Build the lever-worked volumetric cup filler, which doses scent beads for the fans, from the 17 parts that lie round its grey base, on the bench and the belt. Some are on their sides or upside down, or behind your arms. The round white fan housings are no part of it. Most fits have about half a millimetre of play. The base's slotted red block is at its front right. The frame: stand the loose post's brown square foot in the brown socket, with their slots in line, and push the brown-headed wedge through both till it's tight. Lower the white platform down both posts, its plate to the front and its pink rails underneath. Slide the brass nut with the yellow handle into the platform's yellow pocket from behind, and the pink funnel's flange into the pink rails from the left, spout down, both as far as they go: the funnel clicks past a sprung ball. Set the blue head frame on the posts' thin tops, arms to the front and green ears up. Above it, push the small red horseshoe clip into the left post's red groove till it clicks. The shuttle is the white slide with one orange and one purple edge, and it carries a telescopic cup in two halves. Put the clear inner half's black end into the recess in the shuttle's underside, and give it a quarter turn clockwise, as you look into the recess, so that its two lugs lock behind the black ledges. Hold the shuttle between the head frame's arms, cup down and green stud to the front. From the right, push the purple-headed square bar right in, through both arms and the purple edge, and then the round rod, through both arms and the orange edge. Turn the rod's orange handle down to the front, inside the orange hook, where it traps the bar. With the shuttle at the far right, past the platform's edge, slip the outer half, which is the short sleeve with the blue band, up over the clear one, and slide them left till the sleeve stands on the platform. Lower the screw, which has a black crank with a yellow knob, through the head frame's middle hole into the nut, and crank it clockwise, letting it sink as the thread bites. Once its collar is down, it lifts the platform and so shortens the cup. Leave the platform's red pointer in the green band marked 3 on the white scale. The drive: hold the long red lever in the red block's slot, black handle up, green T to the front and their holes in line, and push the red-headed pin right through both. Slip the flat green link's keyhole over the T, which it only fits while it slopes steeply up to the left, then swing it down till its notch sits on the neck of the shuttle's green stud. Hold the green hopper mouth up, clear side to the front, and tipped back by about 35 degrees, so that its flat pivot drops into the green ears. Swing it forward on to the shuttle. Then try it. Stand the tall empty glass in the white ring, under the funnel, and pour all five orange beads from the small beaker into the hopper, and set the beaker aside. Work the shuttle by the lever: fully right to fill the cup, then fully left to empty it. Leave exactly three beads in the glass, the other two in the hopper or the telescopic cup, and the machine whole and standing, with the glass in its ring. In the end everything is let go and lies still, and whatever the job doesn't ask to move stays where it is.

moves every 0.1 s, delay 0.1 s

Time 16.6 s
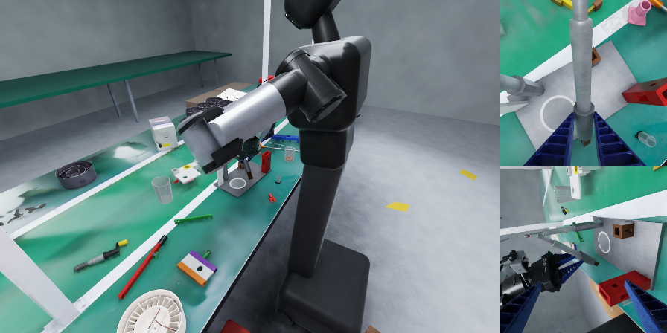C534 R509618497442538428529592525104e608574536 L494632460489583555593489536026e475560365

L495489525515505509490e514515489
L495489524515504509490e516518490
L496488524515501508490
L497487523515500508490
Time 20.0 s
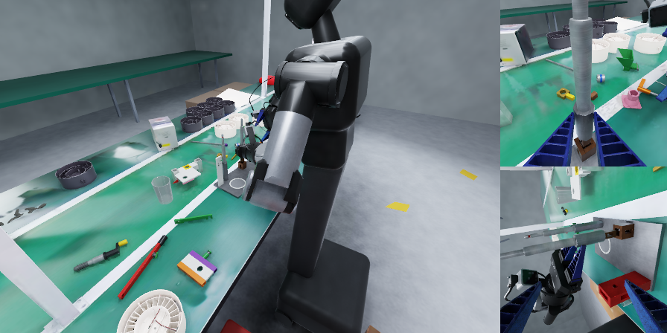C534 R509618497442538428529592525104e608575535 L491627484463526589593500538026e512589357

L500505500
L500505500
L500506500
L500507500
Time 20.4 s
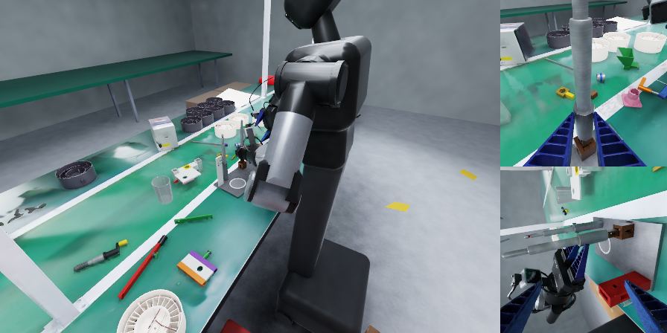C534 R509618497442538428529592525104e608575535 L491629484463526589593500538026e513590357

L500505500
L500505499
L500506500
L500506500
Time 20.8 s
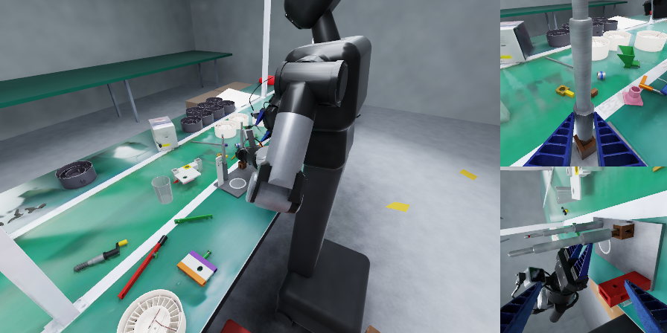C534 R509618497442538428529592525104e608575535 L491631484463526589593500538026e515590358

L500506500
L500507500
L500506499
L500505499
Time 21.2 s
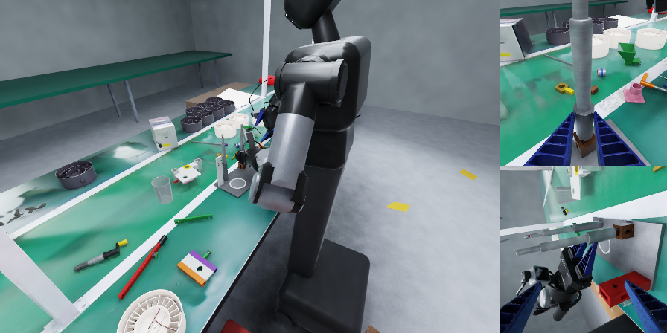C534 R509618497442538428529592525104e608575535 L491633484463526589593500538026e516591358

L500506500
L500506500
L500505500
L500504500
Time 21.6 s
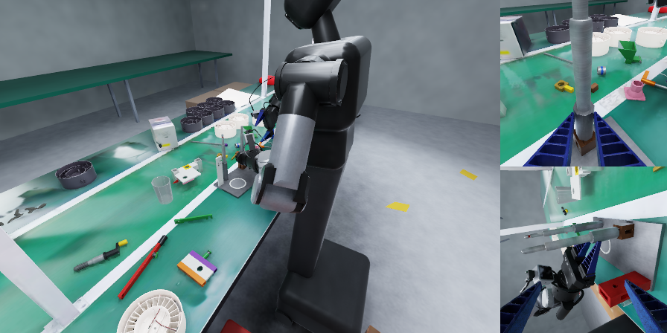C534 R509618497442538428529592525104e608575535 L491635484463526589593500538026e518592359

L500504499
L500503499e507502500
L500502500e506501500
L500502500
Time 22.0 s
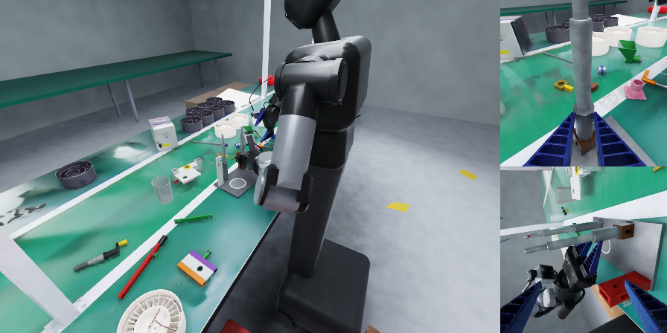C534 R509618497442538428529592525104e608575535 L491636484463525590593500538026e519592359

L500500500
hold
hold
hold
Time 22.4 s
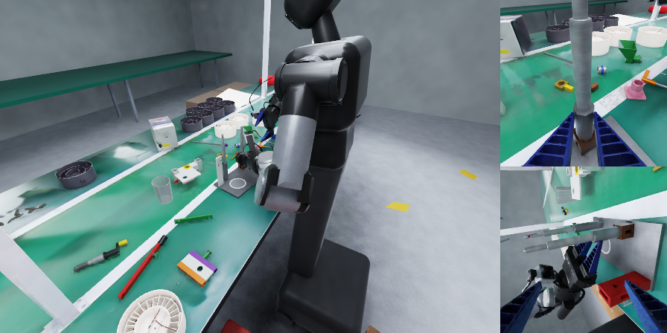C534 R509618497442538428529592525104e608575535 L491636484463526589592500538026e520592359

L500500500500500500514
L500500500500500500510
L500500500500500500507
hold
